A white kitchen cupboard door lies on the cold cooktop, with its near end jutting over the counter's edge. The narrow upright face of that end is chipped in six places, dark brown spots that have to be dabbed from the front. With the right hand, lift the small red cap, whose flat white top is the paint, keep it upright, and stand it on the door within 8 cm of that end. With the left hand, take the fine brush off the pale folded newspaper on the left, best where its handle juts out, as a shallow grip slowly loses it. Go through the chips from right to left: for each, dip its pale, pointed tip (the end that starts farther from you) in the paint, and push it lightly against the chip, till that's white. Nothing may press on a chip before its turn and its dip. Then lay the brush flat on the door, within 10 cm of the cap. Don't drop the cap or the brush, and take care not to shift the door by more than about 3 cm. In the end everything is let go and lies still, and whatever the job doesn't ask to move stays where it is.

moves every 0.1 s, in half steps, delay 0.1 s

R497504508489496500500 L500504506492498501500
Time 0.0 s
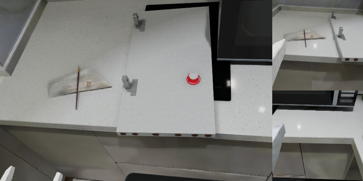C554 R589626270517501598598504483102 L426622294519497598598500481101

R493512515475492503500 L499508513485498501500
R488508526465488503500 L498510522477496502500
R484504532458486503500 L499506526474496504500
R480496544454484503500 L499502530469494503500
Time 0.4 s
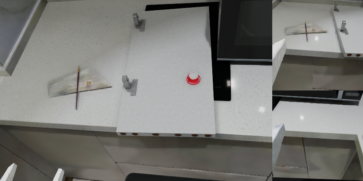C554 R587626272512513598599502488102 L426624297517507598599500483101

R479488553454482503500 L498498533469494503500
R479484564458486501500 L498494535474494504500
R477484569461484500500 L501494536477496502500
R461488566465476498500 L500494534479496502500
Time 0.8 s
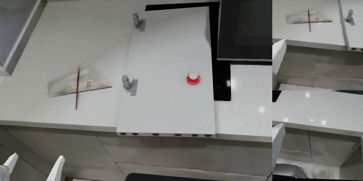C554 R584620282502534594600501497102 L425623303513525596599499487101

R476490567470488499500 L500492539481496501500
R473492570474490499500 L499492543481496501500
R470494573476488498500 L497494548479494502500
R478504549482492498500 L499496532488498502500
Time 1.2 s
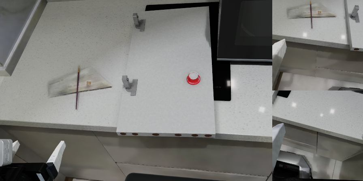C554 R578615294493547588600501508102 L425622310510537592599498490101

R479506551484494498500 L500496534488498502500
R471502558484492498500 L499496543485496501500
R466498573484490498500 L500496556483496500500
R479508551487494499500 L500500539489498500500
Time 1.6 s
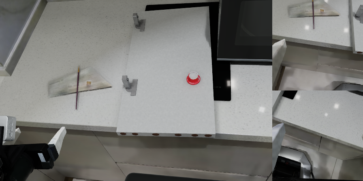C554 R573613304488553584599500514102 L425621317508545589600498492101

R476514550487494499500 L498502539490496502500
R468510557487492499500 L498502546488496502500
R459508571489490498500 L498504556485496501500
R472516549489494498500 L500504539491498499500
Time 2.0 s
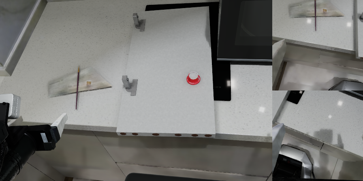C554 R568612314485558580598500518102 L425621325506551586600499494101

R470522546489494498500 L500506539491498499500
R465520554489492498500 L498506546491496499500
R457518566490490497500 L496510557489496500500
R470524546490494497500 L497508537492498501500
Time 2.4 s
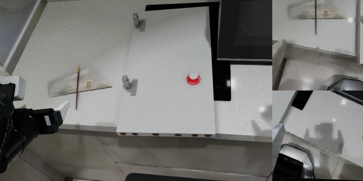C554 R562612324482561577597500523102 L425622333504556583600498496101

R468528544490494497500 L497510537492498501500
R462526551490494497500 L496512545492498501500
R453528563491492499500 L495518555490496502500
R467530543491494499500 L497514537494498500500
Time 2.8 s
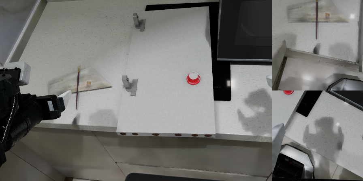C554 R555614333479563575596500528102 L424623341503560580600499497101

R466536541490494497500 L497514537494498500500
R460534547492494497500 L495516543494498500500
R449534558493492498500 L495522553492496501500
R466534539491494499500 L496516536494498500500
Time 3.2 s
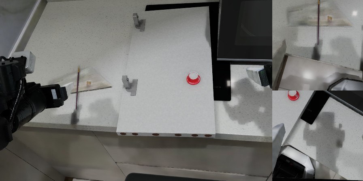C554 R548617341476565572595500532102 L423626349502563577600499499101

R465540537490496497500 L496516536494498500500
R459542544492494497500 L495520543494498500500
R447542552495492498500 L494528552492498501500
R467540536493496498500 L494522534494498500500
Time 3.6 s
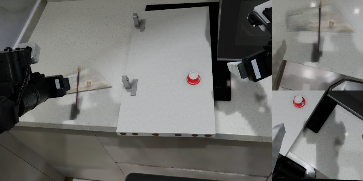C554 R540620349473566570593500536102 L423629357500566575600499500101

R465546532492496497500 L493522533496498500500
R458548535495494498500 L493524539496496500500
R445552542495492498500 L493534548494496500500
R464548529493494498500 L495526532
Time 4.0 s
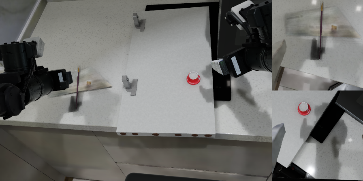C554 R532625356471567568592500539102 L422633363499569573600499501101

R463550527495496498500 L495524532496498500500
R458552529495494498500 L493526537494498500500
R452550531495494498500 L492532541494498500500
R464550524495496498500 L494530530
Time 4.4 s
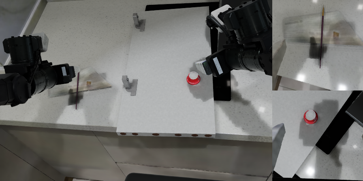C554 R524631362468568566590500543102 L421637370499570571600499502101

R473548519495496498500 L496522523
R476540516495496498500 L494516519498498501500
R478532515 L494516519
R480530510 L495514515
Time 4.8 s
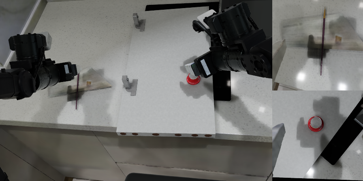C554 R518636365467569565589499546102 L420641374498572570600500503101

R486528508497498499500 L496514512496498500500
R489526506 L498510511
R492522507 L497510510
R490518508 L497512508
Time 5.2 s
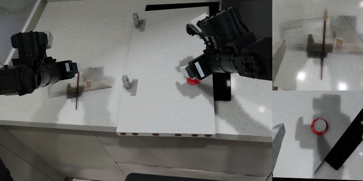C554 R516640366467570564588499547102 L419642376498572569600500503101

R488518509497498499500 L497512510
R491516505 L498508507
R499516503 L500504504
R502514499 L499502503
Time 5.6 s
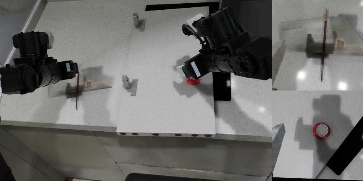C554 R513641368466569564588499548102 L419644377498573568600500504101

R502510499 L499502503
R502510499 L499504503
R502508499
R502506499
hold
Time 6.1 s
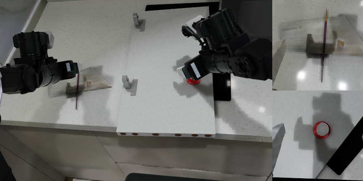C554 R514642368466570563588499548102 L419644378498573568600500504101

hold
hold
R497524508500500500474
R492546514500500500474
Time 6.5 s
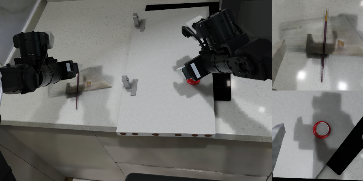C554 R513642368466570563588499548096 L419644378498573568600500504101

R491568516498500501485
R494572511
R495568508
R496550506
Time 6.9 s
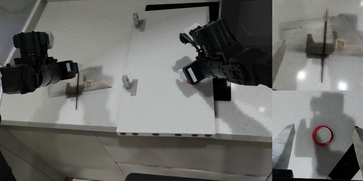C554 R512651371466569564588500548076 L419644378498573568600500504101

R499540503
R500534500
R500528500
R500524500
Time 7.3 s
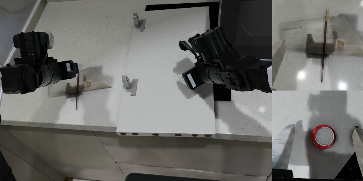C554 R511657372466570563588500548076 L419644378498573568600500504101

R500522500
R502522499
R501522497
R501518497
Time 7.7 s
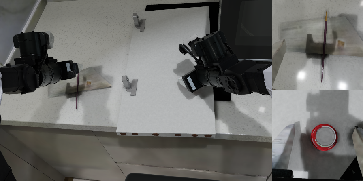C554 R511661372466570563588500548076 L419644378498573568600500504101

R502512499
R500506500
hold
hold
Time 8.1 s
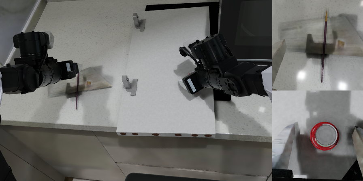C554 R511663372466570563588500548076 L419644378498573568600500504101

hold
hold
R500500500500500500460
R500502500500500500460
R500502500500500500460
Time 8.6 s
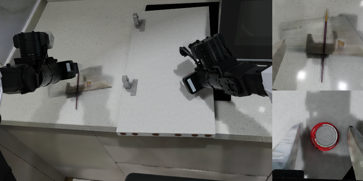C554 R511663372466570563588500548053 L419644378498573568600500504101

R500502500500500500475
R501502497500500500487
R501500497500500500491
R501500497499500498491
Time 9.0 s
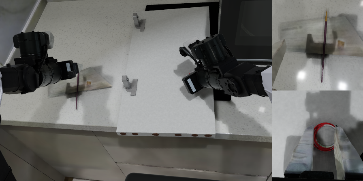C554 R511663372466569563588500548028 L419644378498573568600500504101

R500500500499500498491
R500490500
R499482498
R499458498
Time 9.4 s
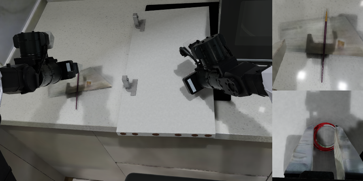C554 R511663372466570562588500548028 L419644378498573568600500504101

R498436501
R496442506505500502490
R497462508506500504490
R500484504
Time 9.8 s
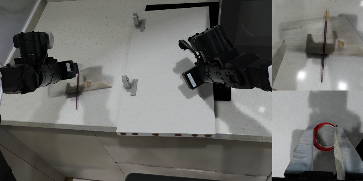C554 R511656371466571562588500548028 L419644378498573568600500504101

R499494503
R499494503
R499494503
R501494502
R501496502
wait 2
R483488477500494500490 L500514496496500501460
R468478455500490500490 L500528489494500500460
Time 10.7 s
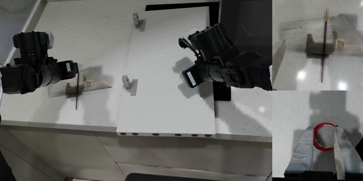C554 R511655371466570562588500548028 L419644378497573568600500504095

R469476458502490499490 L503526490494500500460
R466474455503488501490 L503534486493500498461
R463478448503488501490 L503540486493500498473
R460480440502488499490 L504548481489500500488
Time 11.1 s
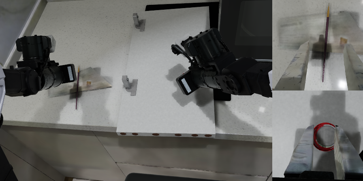C554 R506652363462570560585500553028 L418649376497575566600500505037

R454484434502486499490 L504550481489500500500
R454492434503484501490 L504550483489500500500
R459498437500484500490 L506550483489500500500
R459514438500486500490 L505552485492502501500
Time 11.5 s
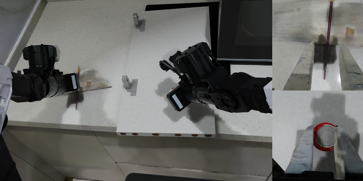C554 R497650352457570556579500561028 L418657374497579562600500506030

R462520444503486501490 L506548489
R468528450500488500490 L505544490
R479522463499492498490 L505532492
R488524481 L504524494
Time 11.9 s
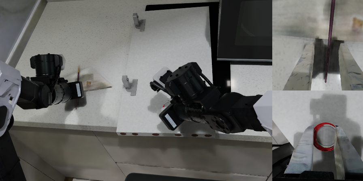C554 R491654342452570553574500567028 L418665372497580560600500506030

R495528491 L505520496
R498530494 L505520496
R500532494 L505518496
R500528496 L503514497
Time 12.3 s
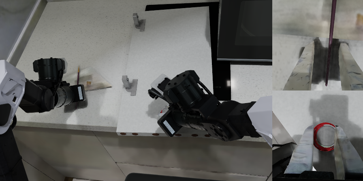C554 R489658341451569553573500568028 L419669372497580560600500505030

R500524496 L503512497
R500522496 L505512496
R500522496 L505514496
R501520497 L505512496
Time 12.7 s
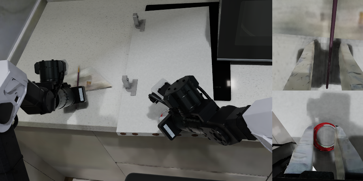C554 R489661340451569552573500568028 L418670372497580560600500505030

R501514497 L503508497
R501508497 L503504497
R502504499 L504502499
R502504499 L504502499
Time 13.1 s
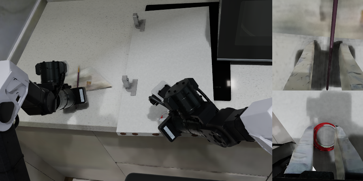C554 R489663340451570552573500568028 L419671372497580560600500505030

R502504499 L504502499
R502504499 L504502499
R502504499 L504502499
R501504497
R501504497
hold
